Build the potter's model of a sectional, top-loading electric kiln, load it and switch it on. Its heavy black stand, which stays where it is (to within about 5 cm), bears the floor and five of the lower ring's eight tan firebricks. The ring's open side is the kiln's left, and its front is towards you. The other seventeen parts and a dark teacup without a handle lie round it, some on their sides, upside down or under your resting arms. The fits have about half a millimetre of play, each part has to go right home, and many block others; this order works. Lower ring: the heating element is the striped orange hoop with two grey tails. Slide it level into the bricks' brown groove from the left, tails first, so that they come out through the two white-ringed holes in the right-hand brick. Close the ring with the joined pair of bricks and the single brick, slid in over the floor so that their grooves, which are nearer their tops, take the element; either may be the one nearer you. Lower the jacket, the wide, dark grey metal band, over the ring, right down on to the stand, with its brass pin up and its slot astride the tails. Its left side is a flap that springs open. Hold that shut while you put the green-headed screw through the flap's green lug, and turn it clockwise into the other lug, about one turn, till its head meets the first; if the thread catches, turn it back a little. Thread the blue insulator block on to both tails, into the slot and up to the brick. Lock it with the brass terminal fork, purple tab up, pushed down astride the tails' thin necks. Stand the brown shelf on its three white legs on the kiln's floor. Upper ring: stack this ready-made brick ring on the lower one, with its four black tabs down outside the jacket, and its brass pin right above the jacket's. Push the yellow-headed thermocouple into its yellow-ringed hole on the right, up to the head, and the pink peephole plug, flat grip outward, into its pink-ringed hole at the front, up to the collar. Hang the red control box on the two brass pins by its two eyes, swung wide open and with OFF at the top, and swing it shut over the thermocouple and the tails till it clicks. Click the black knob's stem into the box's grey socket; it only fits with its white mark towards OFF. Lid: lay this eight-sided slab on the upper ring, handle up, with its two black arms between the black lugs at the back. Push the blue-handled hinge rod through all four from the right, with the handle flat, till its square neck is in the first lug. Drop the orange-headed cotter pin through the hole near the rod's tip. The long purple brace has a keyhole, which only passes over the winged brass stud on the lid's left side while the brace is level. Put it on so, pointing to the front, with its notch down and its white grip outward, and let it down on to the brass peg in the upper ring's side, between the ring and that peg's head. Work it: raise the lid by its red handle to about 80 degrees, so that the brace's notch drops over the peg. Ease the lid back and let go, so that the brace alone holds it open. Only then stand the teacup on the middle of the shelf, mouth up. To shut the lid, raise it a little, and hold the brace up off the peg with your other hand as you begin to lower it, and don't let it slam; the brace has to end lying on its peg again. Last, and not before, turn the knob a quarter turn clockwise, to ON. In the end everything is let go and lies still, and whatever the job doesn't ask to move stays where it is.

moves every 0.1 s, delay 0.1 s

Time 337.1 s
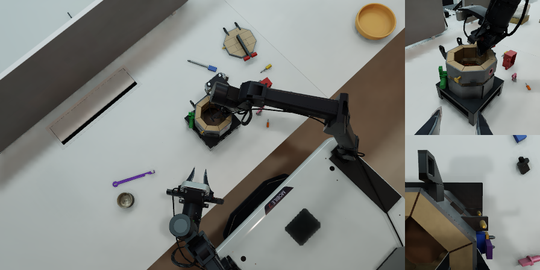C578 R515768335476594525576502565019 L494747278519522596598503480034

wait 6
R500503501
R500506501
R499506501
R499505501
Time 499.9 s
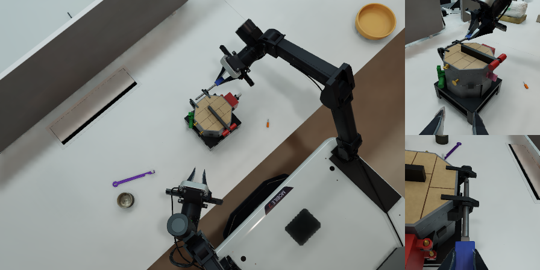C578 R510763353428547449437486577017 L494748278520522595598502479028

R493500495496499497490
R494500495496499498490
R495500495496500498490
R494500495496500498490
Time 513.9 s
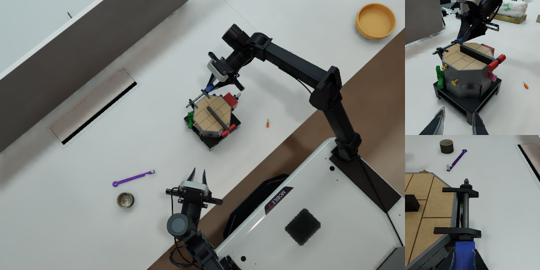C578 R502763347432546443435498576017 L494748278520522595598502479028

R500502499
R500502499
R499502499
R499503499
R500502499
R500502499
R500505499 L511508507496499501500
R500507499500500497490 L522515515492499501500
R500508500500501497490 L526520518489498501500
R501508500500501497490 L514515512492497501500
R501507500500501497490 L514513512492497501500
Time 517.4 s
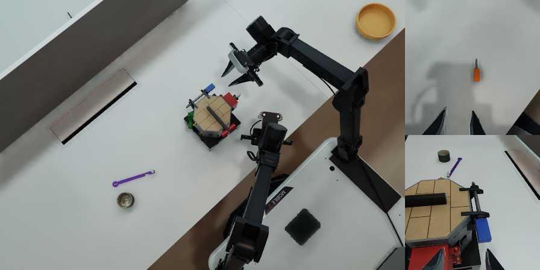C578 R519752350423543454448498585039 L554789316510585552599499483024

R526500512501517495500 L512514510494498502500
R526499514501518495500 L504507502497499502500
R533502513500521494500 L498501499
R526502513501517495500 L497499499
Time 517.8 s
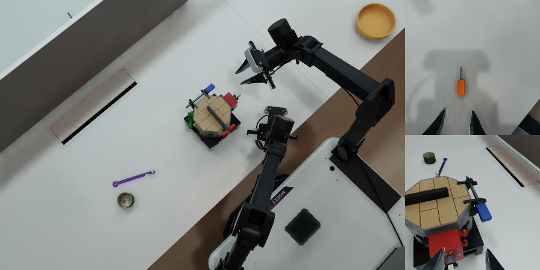C578 R528748350416543466462499593039 L558793319509587548599499484024

R526500515501518496500 L498499499
R533503514500522494500 L498499499
R526503514500518494500 L498499499
R526502514501518495500 L498499499
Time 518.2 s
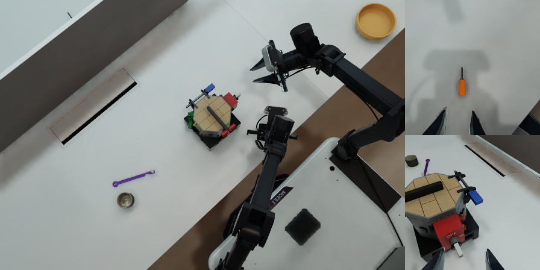C578 R538744352412543483480499598039 L557793319509587548599499484024

R533504515500522495500 L498499499
R539500516500526495500
R538499517500527496500
R539502517498527495500
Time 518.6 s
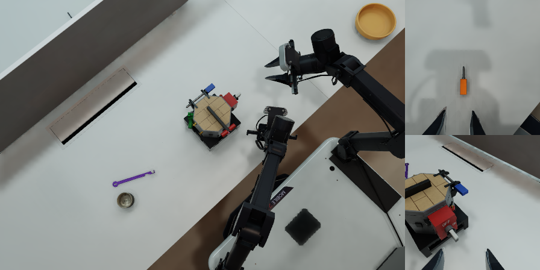C578 R548741353410543502502499600039 L557793319508587548599500484024

R539502518498527495500
R539504517498527495500
R540506517498527495500
R540506517498527495500
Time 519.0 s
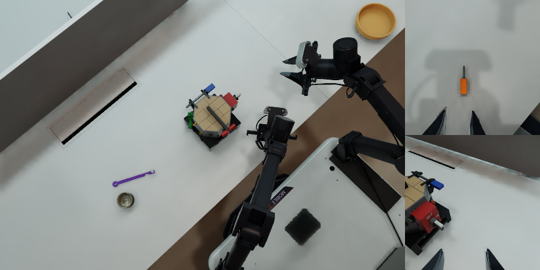C578 R561737355414543526528500596039 L557793319508587548599500484024

R539506517497528495500
R539508516497528495500
R540508517497528495500
R540509517497528495500
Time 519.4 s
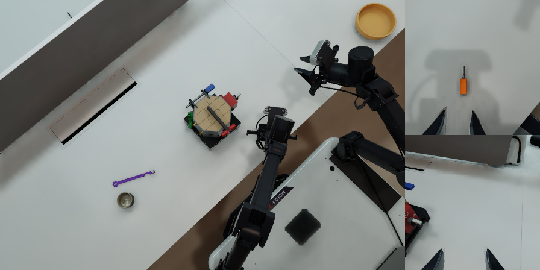C578 R572735358424544548553500585039 L557793319508587548599500484024

R539509516497528496500
R539509516497528496500
R539509516497528496500
R529510513498520496500
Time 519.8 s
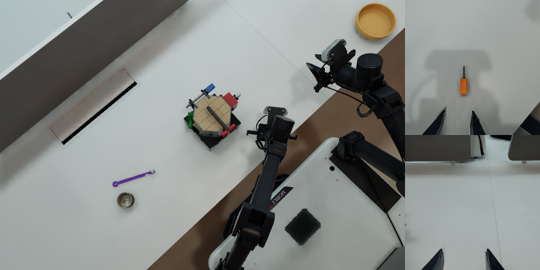C578 R583735361439545566574502568039 L557793319508587548599500484024

R527510512498519495500
R527509512498519495500
R529508512498520495500
R523508509498515496500
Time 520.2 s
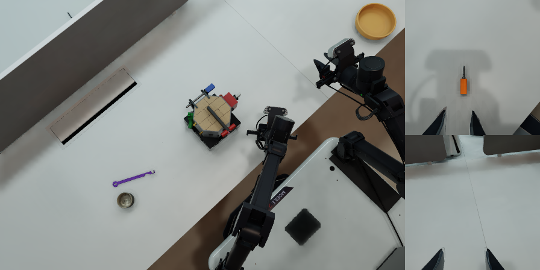C578 R589735363451546574584502554039 L557793319508587548599500484024

R521508508499514496500
R520507508499514496500
R521508509499514496500
R521508508499514496500
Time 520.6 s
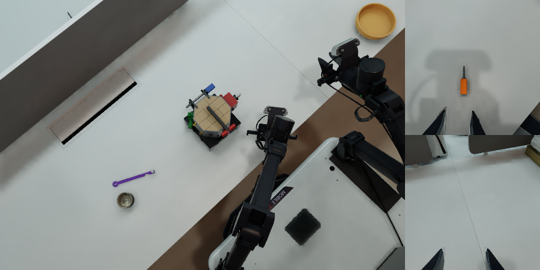C578 R593736364458546578589503546039 L557793319508587548599500484024

R520508508499514496500
R521507508499514495500
R518507507498511495500
R515507506498509495500
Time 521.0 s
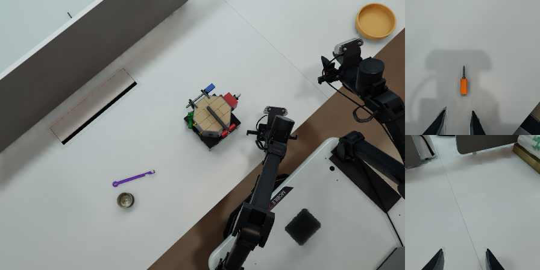C578 R595736365465546581592503539039 L557793319508587548599500484024

R513506505499508496500
R514505505500507496500
R513504505500507496500
R512505505499506496500
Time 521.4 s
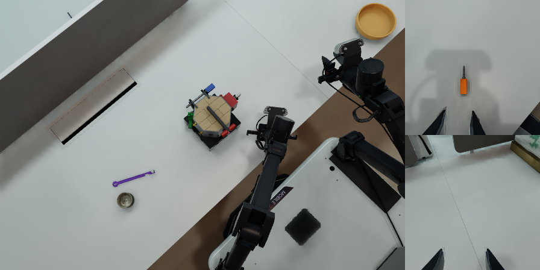C578 R596736365466547581593503537039 L557793319508587548599500484024

R512505506499506495500
R511505505500506495500
R511505505500506495500
R512505505500507496500
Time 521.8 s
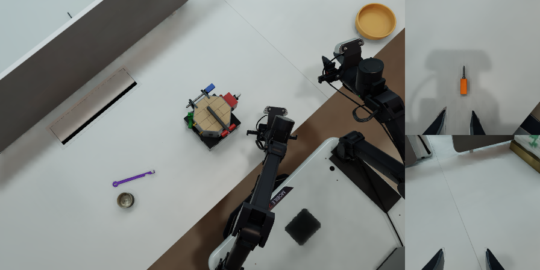C578 R596737365466547581593503537039 L557793319508587548599500484024

R512505505500507496500
R512505506500507495500
R512505506500507496500
R513505506500507496500
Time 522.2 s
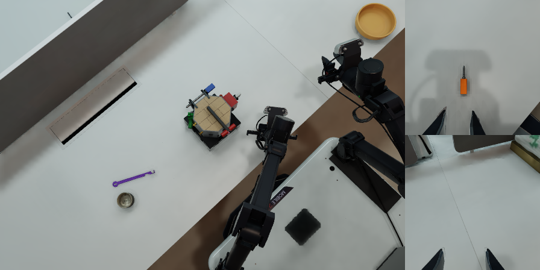C578 R596737365466547581593503537039 L557793319508587548599500484024

R513504506500507496500
R512504505499506496500
R512505505499506496500
R511505505499506496500
R511504505500506495500
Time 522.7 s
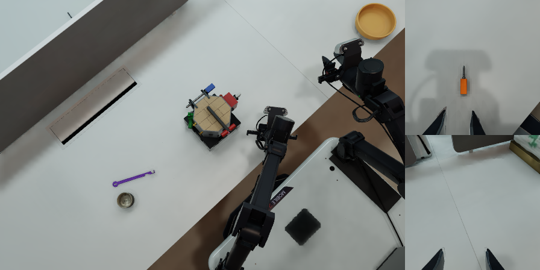C578 R596737365466547582593503537039 L557793319508587548599500484024

R512504505500506495500
R512504505500506496500
R511504505500506496500
R511504505500506496500
R512505505500506496500
R511505505499506496500
R511505505499506495500
R511505505500506495500
R512504505500506496500
R512504505500506496500
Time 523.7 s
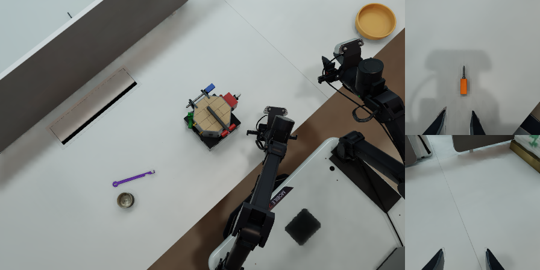C578 R596737365466547582593503537039 L557793319508587548599500484024

R511505505500506496500
R511505505500507495500
R511504506500506495500
R513505506499507496500
R512504506499507496500
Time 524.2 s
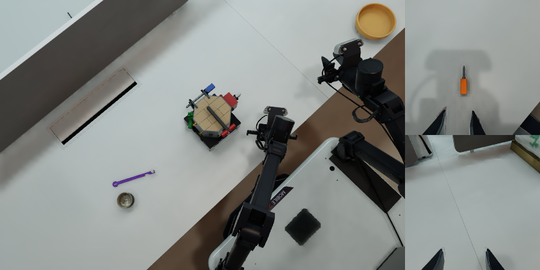C578 R596737365466547581593503537039 L557793319508587548599500484024

R512504505500506496500
R512504505500506496500
R511504505500506496500
R511505505499506495500
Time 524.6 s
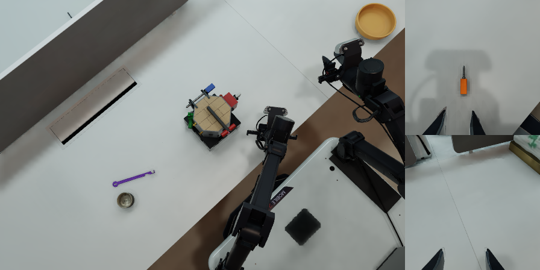C578 R596736365466547582593503536039 L557793319508587548599500484024

R512505505499506495500
R512505505500506496500
R511505505500506496500
R511505505500506496500
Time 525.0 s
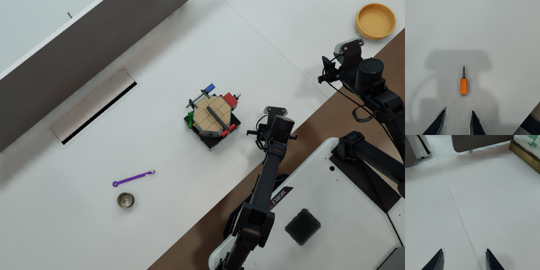C578 R596737365466547582593503537039 L557793319508587548599500484024

R511505505499506495500
R511505505500506495500
R512505505500506496500
R512504505500506496500
R511505505499506496500
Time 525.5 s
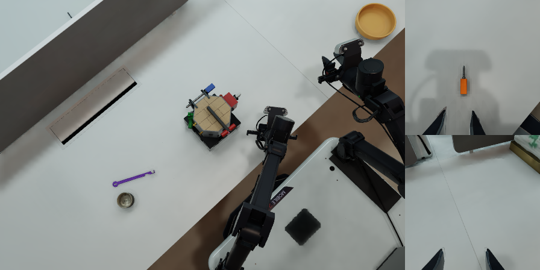C578 R596736365466547582593503537039 L557793319508587548599500484024

R511505506499506496500
R512505505500506495500
R512504505500506495500
R512504505500506496500
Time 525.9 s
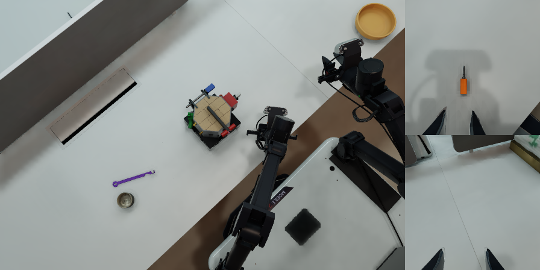C578 R596737365466547582593503537039 L557793319508587548599500484024

R511505505499506496500
R511505505500506496500
R511505505500506495500 L501509504
R511504505500506495500 L501515507499499499500
R511504505499506496500 L502519509
R512504506499507496500 L502517507
R512504505500506496500 L502512507
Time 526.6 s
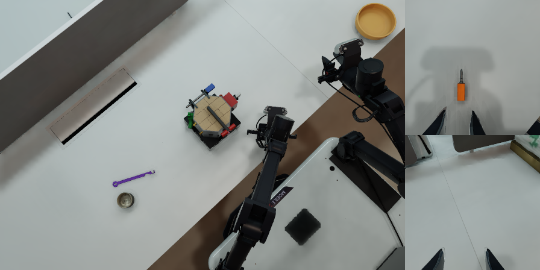C578 R596737365466547581593503537039 L558797320507588547599500485024

R512505505500506495500 L501509507
R512505505500506495500 L501509507
R511506505499506496500 L501510506
R511506505499506496500 L502510506
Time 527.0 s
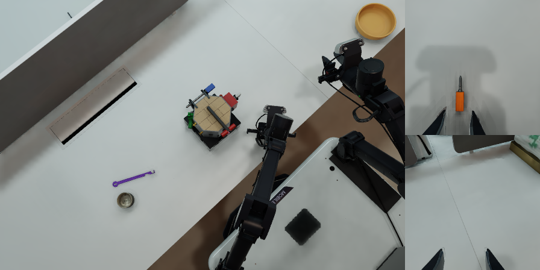C578 R596736365466547582593503537039 L558800322507588547599500485024

R511506505499506496500 L502509506
R512505505500506495500 L501507505
R512505505500506495500 L501505503
R512505505499507495500 L501504502
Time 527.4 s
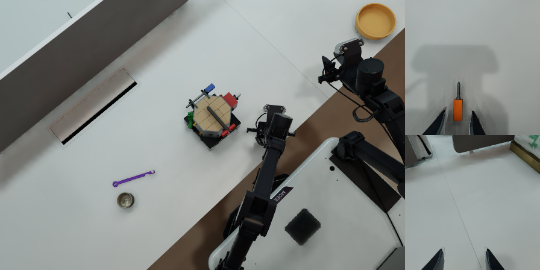C578 R596736365466547582593503537039 L558802323507588547599500485024

R511506505499506496500 L501503502
R512506505499506496500 L500503502
R512505505500506496500 L500503502
R512505505500506495500 L501504501
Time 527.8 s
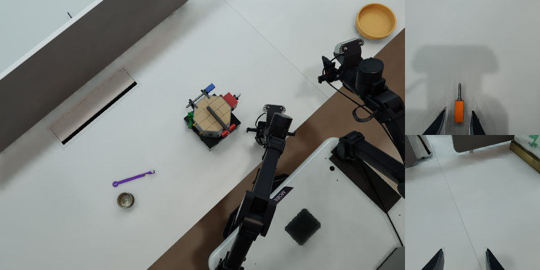C578 R596736365466547582593503537039 L558802323507588548599500485024

R512505505500506495500 L501504501
R511505505500506496500 L501504501
R511505505499506496500 L500504501
R511505505499506496500 L500504501
R511505505500506495500 L500503501
R512505505500506495500 L500502501
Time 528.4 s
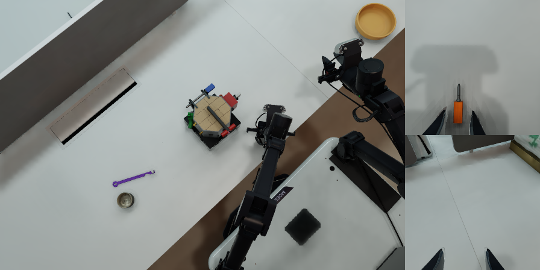C578 R596737365466547581593503537039 L558802323508588548599499485024

R512505505500507495500 L500502501
R511505505500506496500 L501503500
R512505506500507496500 L501502500
R512505506499506496500 L500502501
R512505506499506496500 L500503501
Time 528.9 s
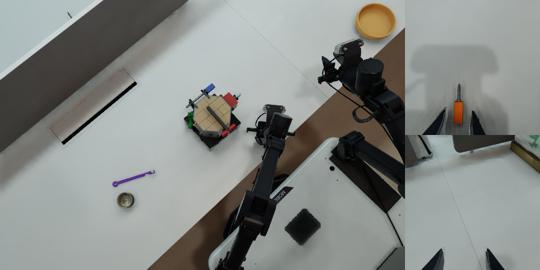C578 R596737365466547582593503537039 L558802323508588548599499485024

R512504505500506495500 L500502501
R511504504500506495500 L500502500
R511504505500506496500 L500502501
R512504505500507496500 L500502501
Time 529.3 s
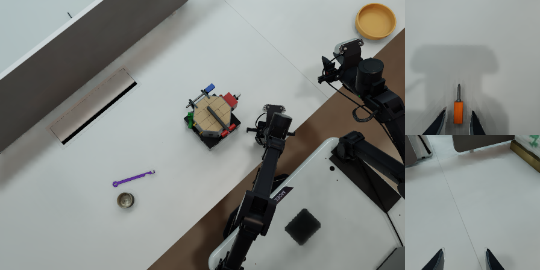C578 R596737365466547581593503537039 L558802323508588548599499485024

R512504505500506495500
R512504505500507495500 L501502500
R512504505500507496500 L501502500
R513504506500507496500 L500502501
R513505506499507496500 L500502501
